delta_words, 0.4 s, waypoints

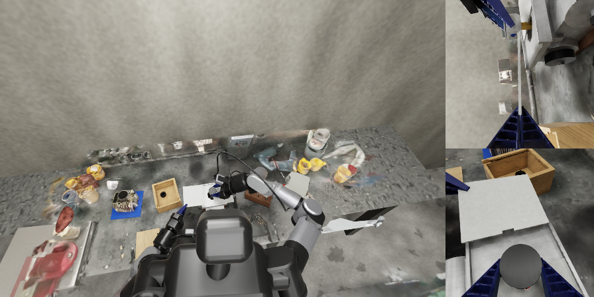R -70 1035 528, -81 58 7, 9 1 100, 45. L -203 1036 447, 44 12 89, -9 99 -9, 3. Camera 1155, -1 78 62, 100 1 0

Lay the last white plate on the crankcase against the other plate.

R tipaway 0 open 1 L right 3 down 16 tipaway 0 close 3
